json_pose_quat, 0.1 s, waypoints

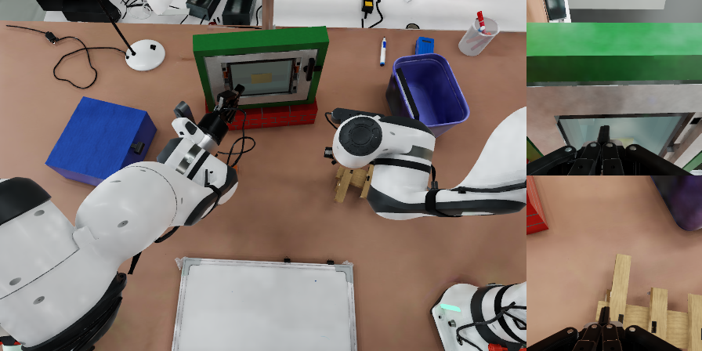R 385 -230 117, 32 -20 -92, -22 -97 13, 0. L 559 69 185, 88 -48 4, -4 2 100, 0. Camera 0 2 927, 38 0 -93, 1 -100 1
{"right": {"position": [0.385, -0.230, 0.117], "rotation": [0.086, 0.976, -0.098, 0.175], "gripper": 0.000}, "left": {"position": [0.559, 0.069, 0.185], "rotation": [0.622, 0.595, 0.352, 0.368], "gripper": 0.000}}

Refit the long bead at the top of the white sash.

{"right": {"position": [0.381, -0.239, 0.117], "rotation": [0.045, 0.978, -0.150, 0.140]}, "left": {"rotation": [0.621, 0.595, 0.352, 0.369]}}
